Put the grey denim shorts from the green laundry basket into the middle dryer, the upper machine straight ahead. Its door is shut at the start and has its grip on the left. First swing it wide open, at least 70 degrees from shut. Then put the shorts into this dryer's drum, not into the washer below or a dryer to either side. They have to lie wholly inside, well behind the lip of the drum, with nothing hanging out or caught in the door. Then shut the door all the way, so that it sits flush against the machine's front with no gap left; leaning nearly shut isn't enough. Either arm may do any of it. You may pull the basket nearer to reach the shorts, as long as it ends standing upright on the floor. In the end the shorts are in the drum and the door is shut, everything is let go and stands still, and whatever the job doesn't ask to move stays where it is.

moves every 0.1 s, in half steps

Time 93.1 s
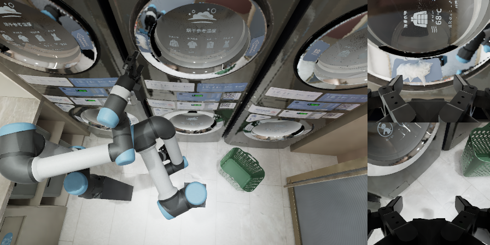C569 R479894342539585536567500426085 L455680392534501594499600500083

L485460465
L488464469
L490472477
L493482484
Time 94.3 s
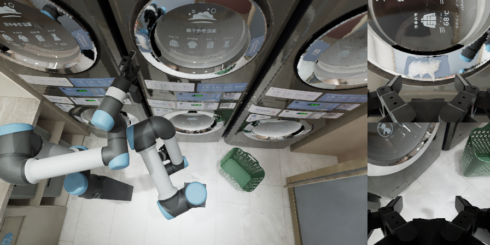C569 R479894342539585536567500426085 L454674387534501594499600500085

hold
hold
hold
hold
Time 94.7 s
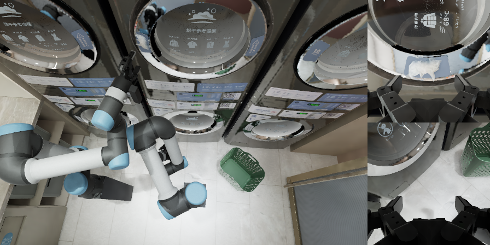C569 R479894342539585536567500426085 L454674387534501594499600500085

hold
hold
hold
hold
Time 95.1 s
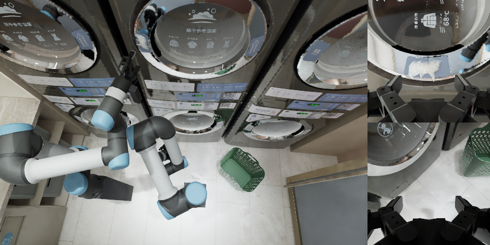C569 R479894342539585536567500426085 L454674387534501594499600500085

hold
hold
hold
hold
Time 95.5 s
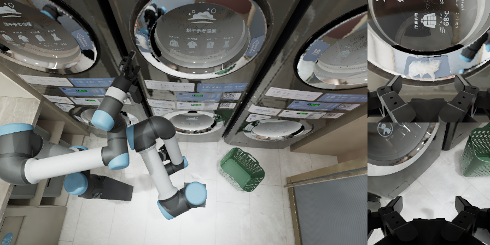C569 R479894342539585536567500426085 L454674387534501594499600500085

done
